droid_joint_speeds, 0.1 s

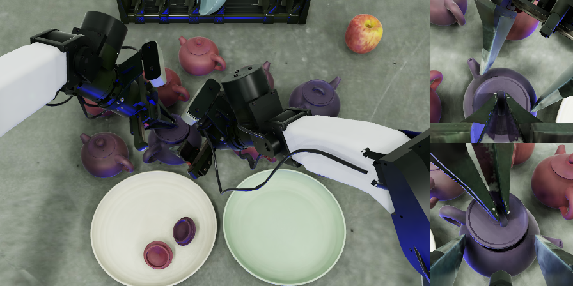R joints 34 120 76 1 -23 -21, 413 45 49, 33 68 -65, 90 -44 0, 67. L joints -17 120 93 -42 32 56, 422 73 76, 10 -60 -79, -98 -18 1, 6. Camera -15 -3 724, 52 0 -85, 1 -100 1

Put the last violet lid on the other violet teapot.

[0.00, 0.00, 0.00, 0.00, -0.01, 0.00, 0.25, 0.11, -0.02, -0.40, 0.53, 0.35, -0.02, 1.00]
